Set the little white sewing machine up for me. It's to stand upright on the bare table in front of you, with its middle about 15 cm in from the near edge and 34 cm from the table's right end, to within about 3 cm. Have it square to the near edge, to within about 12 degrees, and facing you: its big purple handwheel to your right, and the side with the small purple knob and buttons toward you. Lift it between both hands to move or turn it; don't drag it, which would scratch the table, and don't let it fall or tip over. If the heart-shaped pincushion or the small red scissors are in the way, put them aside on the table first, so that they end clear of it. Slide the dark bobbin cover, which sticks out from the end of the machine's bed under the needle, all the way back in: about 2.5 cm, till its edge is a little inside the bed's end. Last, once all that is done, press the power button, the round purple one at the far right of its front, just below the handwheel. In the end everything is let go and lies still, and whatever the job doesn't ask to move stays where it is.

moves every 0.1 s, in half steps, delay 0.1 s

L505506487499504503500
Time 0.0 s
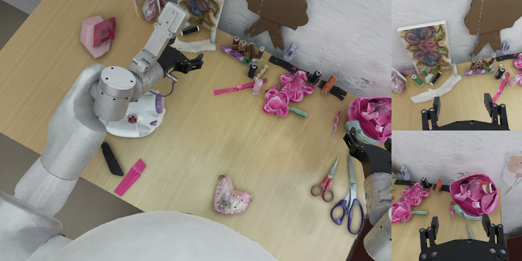C574 R595681298525558577595500469071e561671174 L496679350546558567581502442071e417671252

L510512472497510503500
L517520452494518507500
L522526439494522511500
L521524441494520511500
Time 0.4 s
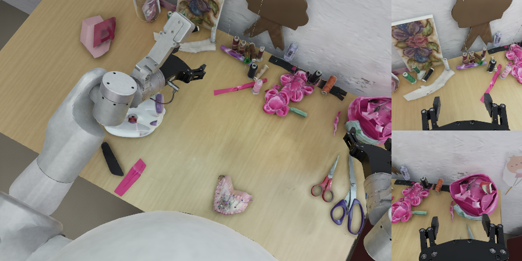C574 R595681298525558577595500469071e561671174 L498682344550561561576504435071e413670252

L521524441493520509500e462478518
L524524438493522509500e458474524
L523526436495522513500
L527522435494522511500
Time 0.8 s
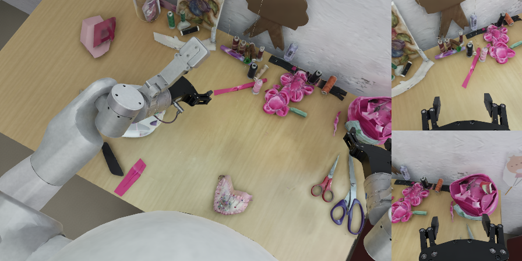C574 R595681298525558577595500469071e561671174 L503688331553568550565505424071e407666255

L528518437496524510500e480482530
L527520439496524510500e480480536
L525520440496524510500
L528518437496524510500
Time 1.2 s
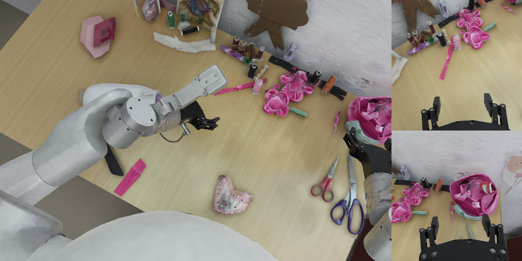C574 R595681298525558577595500469071e561671174 L508693318555575538551506414071e404663261

L529518438496522510500
L529518438496522510500e500476563
L527518439496524512500e503470575
L523518447496524512500
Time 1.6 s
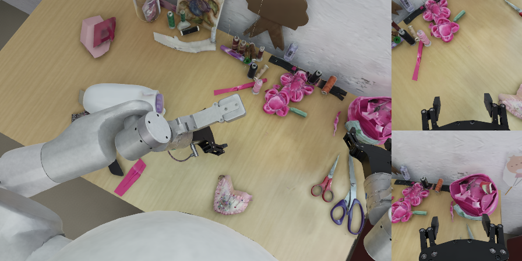C574 R595681298525558577595500469071e561671174 L514697303554580525535505407071e405660270

L525518446496524512500
L524520443496522512500
L523518447498522512500
L523520445496522512500e544476564
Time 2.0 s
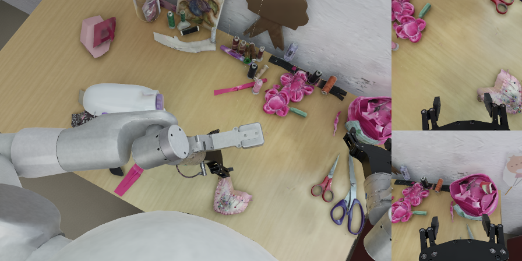C574 R595681298525558577595500469071e561671174 L519702291550586513519504402071e409656282

L525520440496524512500e552478563
L523518447498522512500
L523520445496522512500
L521522446496520512500e560484540
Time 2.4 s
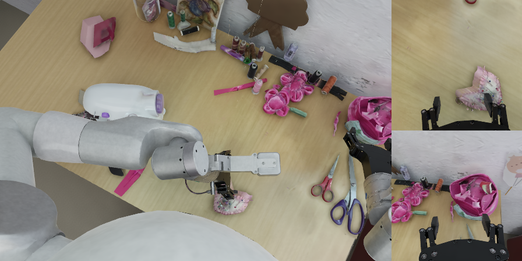C574 R595681298525558577595500469071e561671174 L523706278543590502503501400071e419653292

L517518458498516510500
L515512472499512507500
L508516477498508505500e531484522
L506518484499506503500e525480524
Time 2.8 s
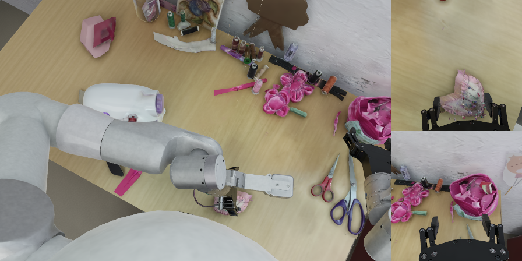C574 R595681298525558577595500469071e561671174 L526710270537593495492498400071e428651297

L504518488500506504500
L504514490
L504512490499504503500e521478519
L503512492e520468528
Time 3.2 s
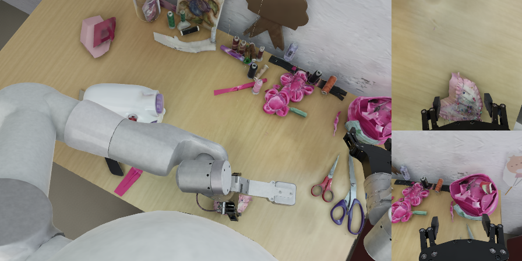C574 R595681298525558577595500469071e561671174 L527713267534594493489497401071e432649300

L503510503
L500512500
L500512500
L502508499e511478517
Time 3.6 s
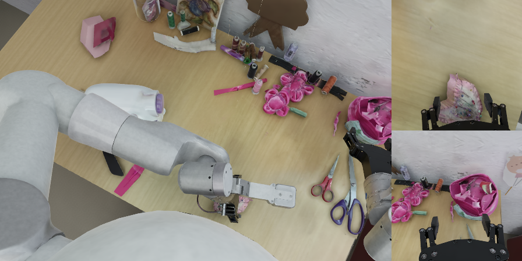C574 R595681298525558577595500469071e561671174 L527716267534594493488497401071e434645304

Le511476517
L502498506
hold
hold
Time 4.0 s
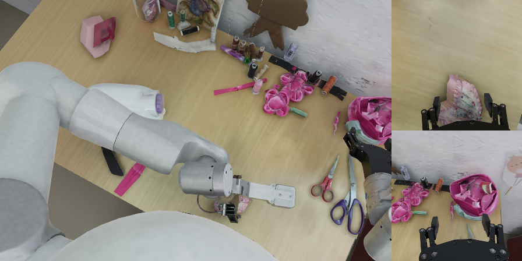C574 R595681298525558577595500469071e561671174 L527716266534594493488497401071e436643305

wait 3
L504516500500502500500
L509532501
L504536500
L499536498e517486510
L498526496e516482513
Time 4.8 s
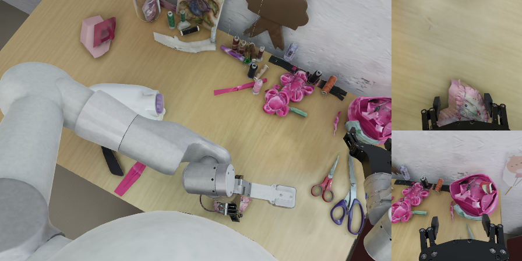C574 R595681298525558577595500469071e561671174 L529722267534594493488497401071e438643305

L500514504
L500508500
L498508501
L499504498500502500472
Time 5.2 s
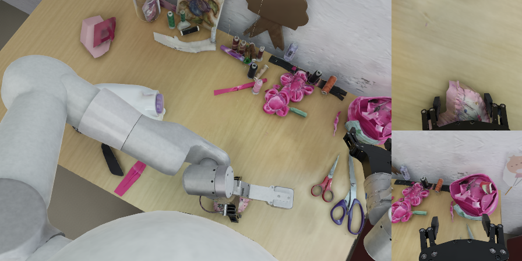C574 R595681298525558577595500469071e561671174 L529725267534594493487497401071e440641307

L499502498500502500472e504492505
L498502496500500500481
L497504497498500501486
L497502497498500501486
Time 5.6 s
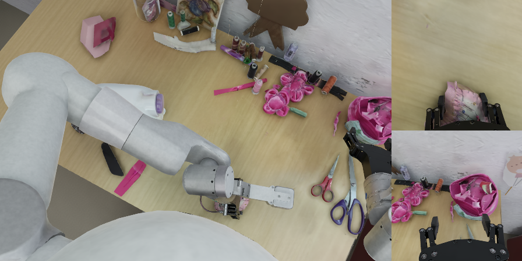C574 R595681298525558577595500469071e561671174 L529725267534594493487498401057e440640307

L497502497498500501486
L496474500
L497446499
L509454505
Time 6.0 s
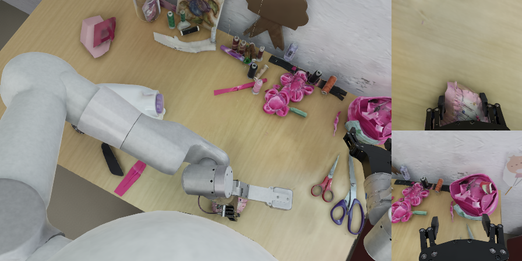C574 R595681298525558577595500469071e561671174 L528723266532594491487495401057e440640307

L509480505
L504494505
L504494505
L504494505
L504496505
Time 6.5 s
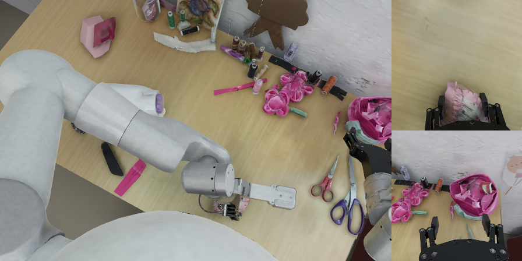C574 R595681298525558577595500469071e561671174 L528719266533594492487496401057e439639308

L503496503
hold
hold
hold
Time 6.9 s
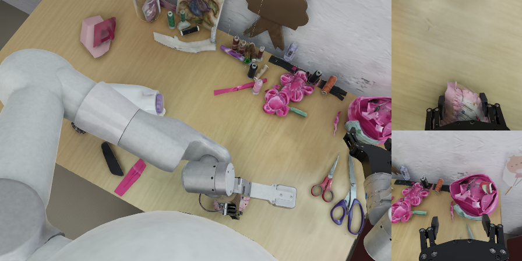C574 R595681298525558577595500469071e561671174 L528719267534594492487496401057e439638308

hold
L503500512
L504500526
L505502554
L504502572e498458520
Re518492492 L503502566e501460519
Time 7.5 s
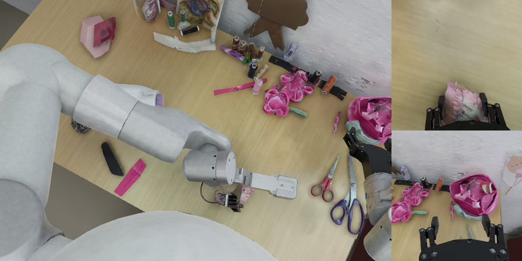C574 R595681298525558577595500469071e561671174 L530718273534593491486495401057e438635310

Re522490491 L502504566
L503504570
L504504576504498500490
L504504576
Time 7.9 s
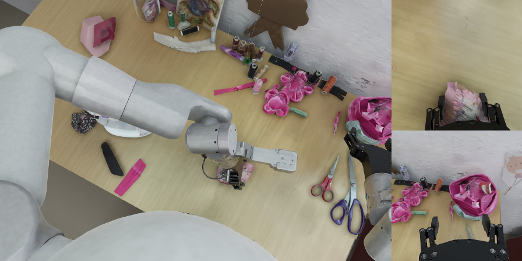C574 R595681298525558577595500469071e563670173 L531718286534593492486496401056e438628313

L501506575
Re525488492 L502504577
Re528486490 L504504576
R504502498 L504504576
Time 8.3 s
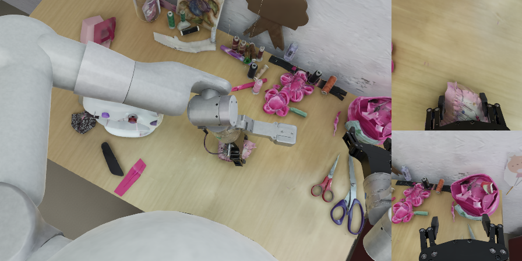C574 R594681298525558577595500469071e565669173 L532719301535593492486497401056e438623314

L504504572
L504508568
L505514565
Re527486491 L502524542
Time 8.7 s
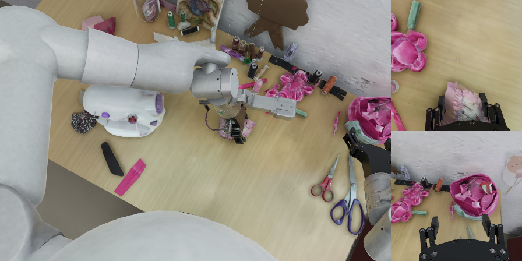C574 R595681298525558577595500469071e567668172 L533719315535593492487497401056e440620315

Re530484490 L499528520
R504500498 L497526503
L497520499
L498512496501500502514
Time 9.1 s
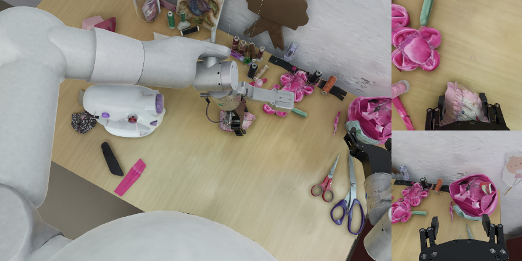C574 R595681298525558577595499469071e570666171 L533723319535594493487498401056e443621315

Re523486493 L498506496501500502514
Re527484491 L497490497501500502511
R504500498 L498474496
L493450503500500496500e466486501
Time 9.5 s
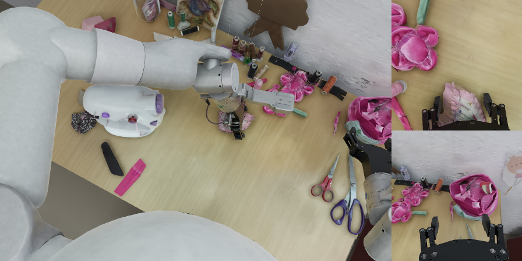C574 R595681298525558577595500469071e572665170 L533723318534594493487498401069e442621315

L484434509501498491500e446482501
Re523484493 L484446509500496494500
Re526482494 L472454511502494488460
L459454515501494482460
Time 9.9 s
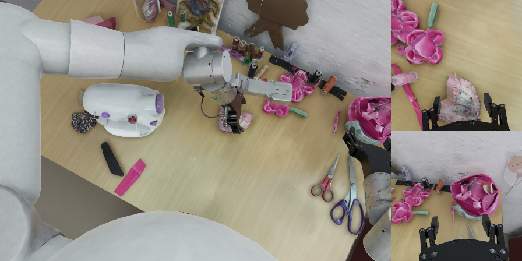C574 R594681298525558577595500469071e574664170 L530711320539592494488499401063e433617315

L447456520501492482460
L447456520502492480461
L444458521504490479473
Re522484495 L440460523502490480490
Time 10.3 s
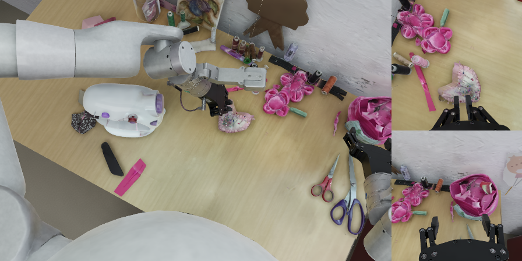C574 R595681298525558577595500469071e575663170 L520702323552585498493502400005e416614311

Re524484495 L464476513501494487500
R494500502499496498500 L463478515502494488500e449500467
R482500510499494503500 L455468517501496482500
R479500511500492504500 L440466523501492480500
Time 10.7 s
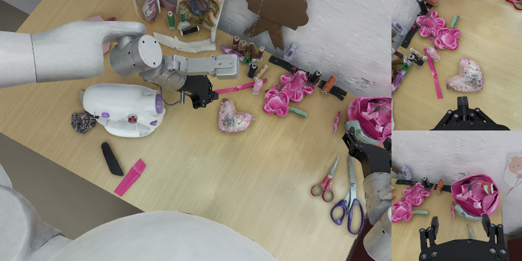C574 R594681298524559577596500471071e578661169 L512695327562578502498504400000e402612304

R486498508502494504500e522486502 L460480514502494488500
R474500515500490504500e528484506 L460482514501496491500
R458500524500482504500 L452470515502496484500
R447496529500478506500 L440466527504492483500
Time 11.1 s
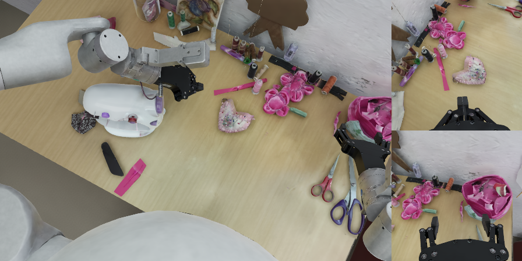C574 R588681301516559579598503478071e581660171 L503689330571570505501505400000e392610295

R470498517499488503500 L460482514501496491500
R466498518500486504500 L461482516501496491500
R448500526500480506500 L451472523503496486500
R442500528500478506500 L435470531503494486500
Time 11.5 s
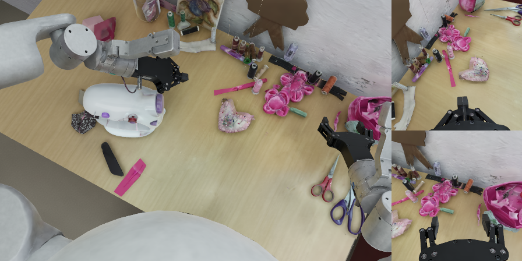C574 R578681306503560580599507491071e584659175 L494682334578563507504506400000e385607288

R466500518500486504500e527482519 L458484519501496491500
R466500518499486503500e530480520 L459484521501496491500
R453502522499480503500 L451474523502498488500
R442502526500476506500 L435472531504494488500
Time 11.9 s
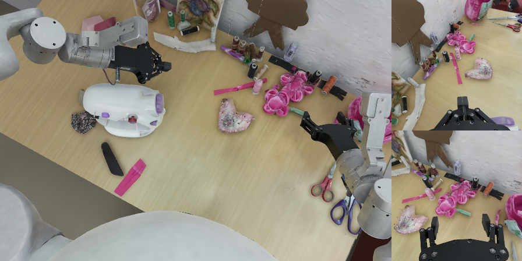C574 R568682310490560579599510505071e588657180 L485677338583555509506507400000e381605281

R468500516502486504500 L459482521503496492500
R468500516502486504500 L457486522501498493500
R449504519500480506500 L449478523502500490500
R443504524502478506500 L434476534504496490500
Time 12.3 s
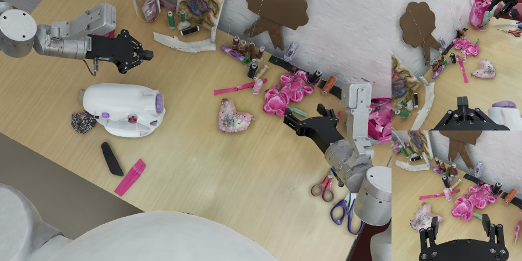C574 R558683314476559577597513520071e590656186 L476671342587548511508509401000e378604277

R466500516502488504500 L459486521501496493500
R466502512500486504500 L457490522502498495500
R450504516500480506500 L445482525503502492500
R445504519502478506500 L434482534504500494500
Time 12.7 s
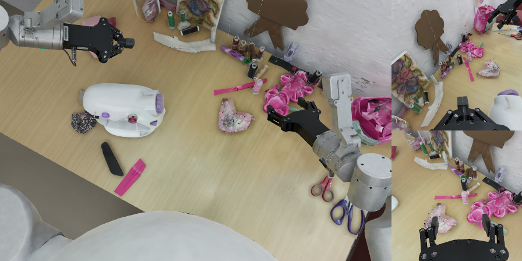C574 R548683317464558573593516533071e591656192 L466666347590542512508511401000e377603275

R467500514502486504500 L457492522
R468502511502486504500 L456492520503498497500
R455504512502480506500 L443488524506502493500
R446506516500478506500 L431490531506502493500
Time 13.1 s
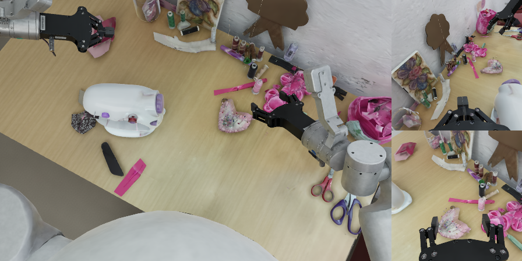C574 R539684320452556567587519546071e592655198 L456663351592538512508514401000e377603275

R470502512502488504500 L459498521
R470500510502486506500 L456510514502500499500
R456506508502480506500 L442512511503502497500
R451504512502478506500 L431518516504502498500
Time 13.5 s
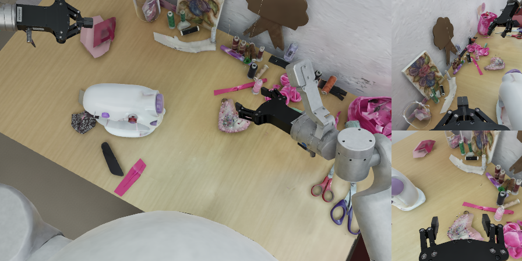C574 R530686321441554560579521558071e592654205 L445661355594533512507517402000e378604277

R451502512503476507500 L438534502504500498500
R451502512503476507500 L443548489501498497500
R454504510502478506500 L449552480499498498500
R458502509502478506500 L464556471498496496500
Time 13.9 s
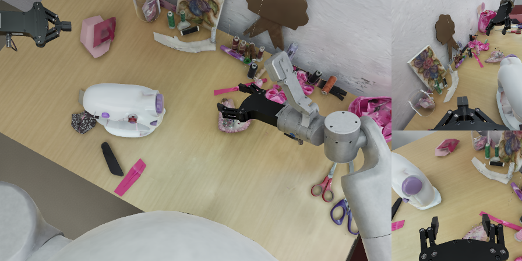C574 R518687323429550549565523572071e590653214 L433666355595529513507520402000e380606281

R460502508503478507500 L475562461495494493500
R460502508503478507500 L477566451493494494500
R478500505500488504500 L485544469495496498500
R479498507502490506500 L490542465494494496500
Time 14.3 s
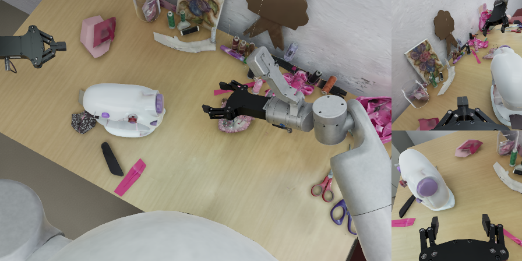C574 R509687323419547536551525582071e587652223 L428676348595525517512519403000e381608282

R470502501503482507500 L495546457495490489500
R461504501501478508500 L493562440491492489500
R479498507502488506500 L496544458493496494500
R481498506502488506500 L498540460492496490500
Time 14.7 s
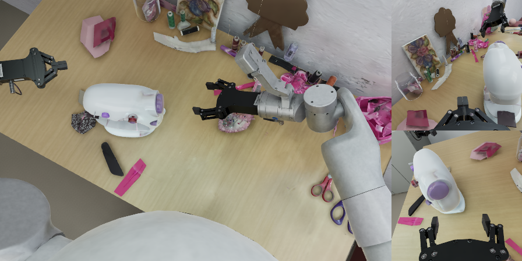C574 R503688323413543525539526588071e583651230 L426684341595520523520516403000e381611282

R475500502501482508500 L500544452494490485500e492538475
R467500503503480507500 L498558438491490484500e485556454
R481498506502488506500 L493544453493492488500e483556444
R482498503502488506500 L488550444492488486500e481568423
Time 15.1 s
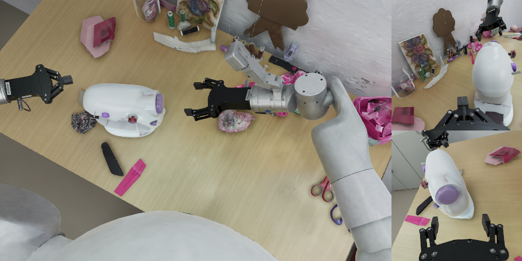C574 R497688322409539513525527593071e578649236 L428690334596513526524512404000e380617277

R478500500502486506500 L483552442491484484500e482576406
R477498501502486506500 L481550443491482484500e488576399
R483498505502488506500 L477542451493482488500e496566406
R492500508502496504500 L482524473495488493500
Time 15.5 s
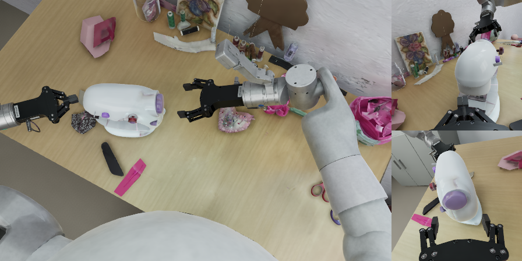C574 R492688321407536503513527595071e573647242 L429698325595506531531505405000e378629264

R490500506502498504500e497480519 L497514488498492494500
R486502504502496504500e495478519 L507516491498494494500
R489506505503496501500 L508518488498496494500
R489500505502498504500 L507514491498496496500e507526471
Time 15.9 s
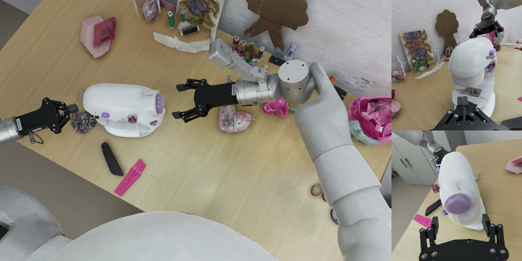C574 R488689320406535498508527596071e570644246 L429701322593503536536502407000e379635257

R491502504502498504500 L505512491e509526468
R496500506 L498506496498494496500
R495500509e502484510 L503504501
R494502507e504484509 L507504501
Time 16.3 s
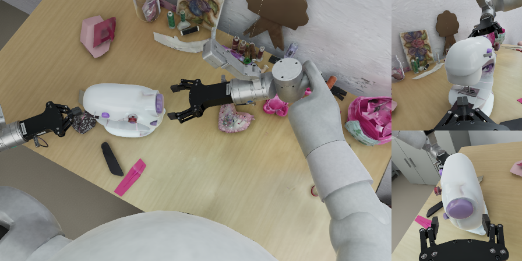C574 R485689320406533495504527596071e567644248 L430703321593501538538501407000e380639253

R499506507 L510504502
R501500508 L506502500
R503498507 Le502506490
R506498508 Le502506490
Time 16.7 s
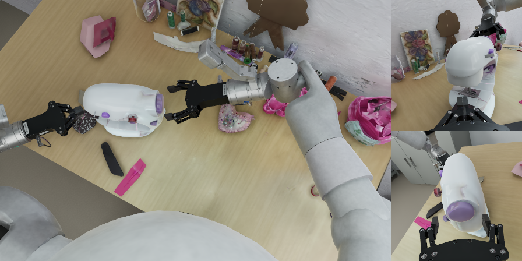C574 R484690320406534495504526596071e567642250 L431703321592501538538501408000e380639252

R508500508
R508500508 L501504497
R506498508 L501504497
R507500506
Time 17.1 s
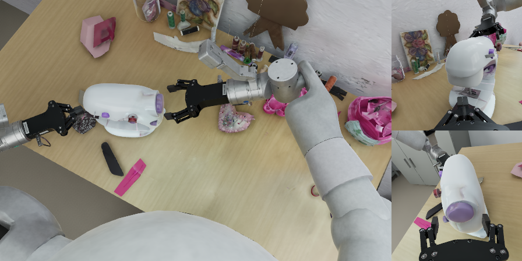C574 R484689320406533495504526596071e567642249 L431703321592501538538501408000e381640252

R506500504
hold
hold
hold
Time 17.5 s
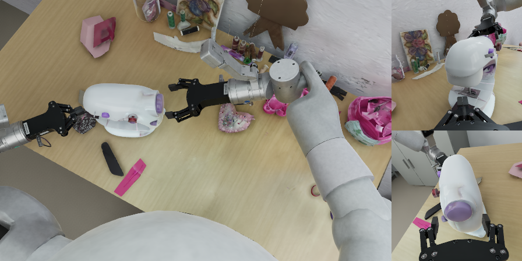C574 R484689321406533496505526596071e568642249 L431703321592501538538501408000e381640252

R496508495 L511506500
R492516490 L522510500
R484516492498498501491 L531506507
R481510495498498501491 L535502511500500500500
R477506497500498500494 L534498514
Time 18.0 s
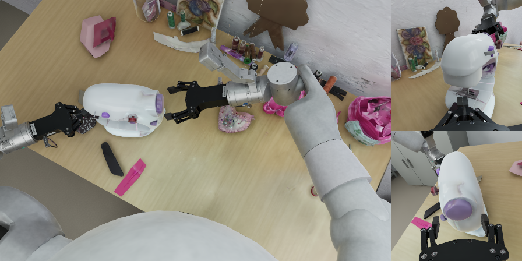C574 R483692320406533497506526596066e567643249 L436705322592502539539500408000e381641252

R479506496 L531494513e505506496
R486504497e499490507 L520486511e501500491
R494502496e503488507 L508478508
R500502500501500497468 L501488502
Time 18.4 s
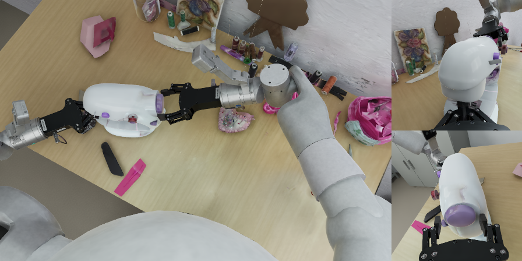C574 R480693319405532496505526596063e565643250 L441704324592501539539500408000e381641251

R500500500500500500468 L499494503
R499500498500498500479 L499496503
R499500498500498500484
R498498501500500500484
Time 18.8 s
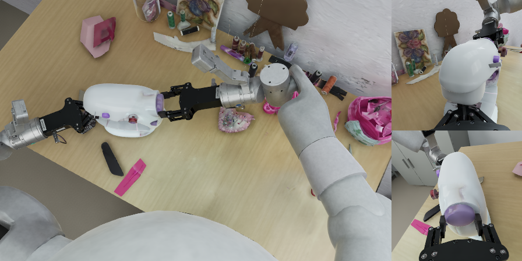C574 R480693320406533496505526596047e566642250 L441703323592501539539500408000e381640251

R500500500500500500484
R499492498 L498488501
R499484498 L500478500
R500472500 L500472500
R500462504 L501464502e486476486
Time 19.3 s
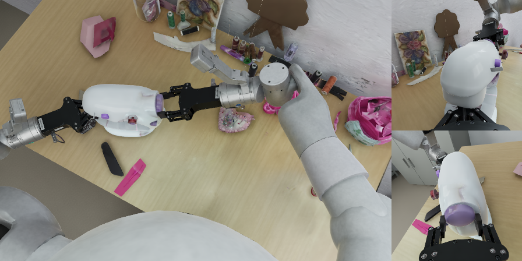C574 R480691319406534496505527596047e567642250 L441701323592502539539500408000e379638251

R500472504 L501474502e492488486
R499486503 L499488503
R501494502
R501494502
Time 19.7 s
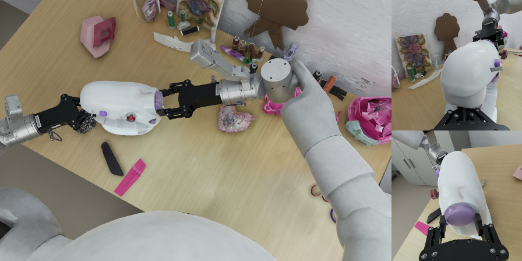C574 R480688319406534496505526596047e569640250 L441697323592502538538500408000e378635250

R499496503
R499496503
R499496503
R501496502
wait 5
R508500492 L508500494500502500500
R514500486500502500490 L517500489500504500500
R531502470500508500490 L534500477500508500500
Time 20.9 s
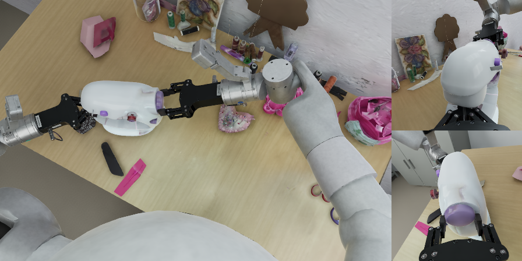C574 R481687319406533496505526596047e571640249 L442696323592502538538500407000e378635250

R544502456498510501490 L547502467498512501500
R558504448498510501490 L554502463498514501500e504510483
R558506448500510500490 L554502463498514501500e507514480
R537506465498506501490 L535498479499506498500
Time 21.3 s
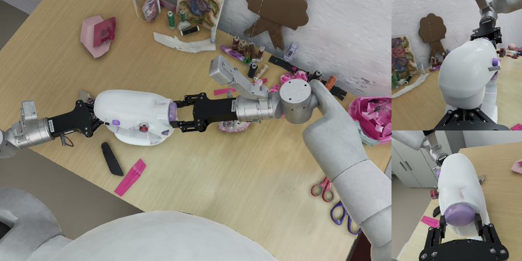C574 R489687311406533503512525596047e583642239 L451697317595503530530500404000e378636249

R536506466497506499490 L535498479500506500500
R544504456499508498490 L548500469500510500500
R537504465498506501490 L535500475499508498500
R537506465498508501490 L535500475499508498500
